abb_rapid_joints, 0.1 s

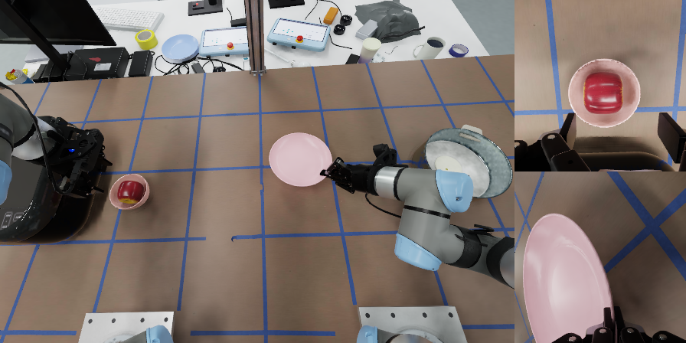R joints 72 -78 145 -178 -48 30, 487 -204 75, 44 54 -72, -46 -55 -70, 5. L joints -69 -84 -116 -69 90 113, 450 404 196, 1 0 -100, -100 4 -1, 74. Camera 224 -14 694, 41 3 -91, -3 -100 -5
T_ROB_R: MoveAbsJ [72.1,-78.1,144.7,-177.6,-48.4,29.9], vmax, fine, tool0;
T_ROB_R: g_MoveTo 4.7;
T_ROB_L: MoveAbsJ [-68.5,-84.1,-116.2,-68.6,89.6,113.0], vmax, fine, tool0;
T_ROB_L: g_MoveTo 73.7;

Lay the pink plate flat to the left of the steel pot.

T_ROB_R: MoveAbsJ [54.2,-83.9,146.0,-156.9,-43.9,5.9], vmax, fine, tool0;
T_ROB_R: g_MoveTo 0.1;
T_ROB_L: g_MoveTo 73.3;
